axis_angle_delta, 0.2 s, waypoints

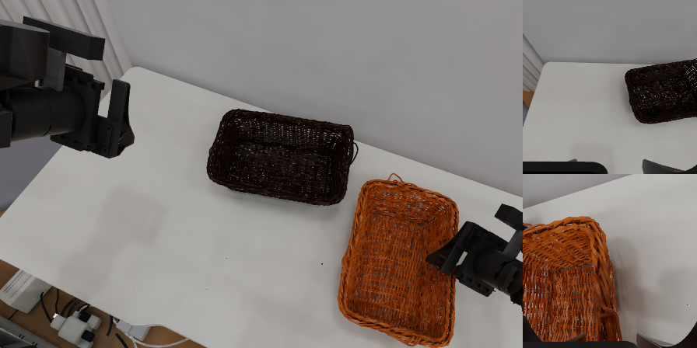R 450 -271 58, 53 40 -75, 6 -90 -44, 56. L 339 308 326, 73 1 -68, 0 -100 -1, 73. Camera 91 -44 802, 48 20 -85, 38 -93 0

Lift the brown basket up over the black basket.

right position: 0.0 0.0 0.0; rotation: 0.18 -0.98 -0.10 0.4; gripper: 1.6
left position: 0.0 0.0 0.0
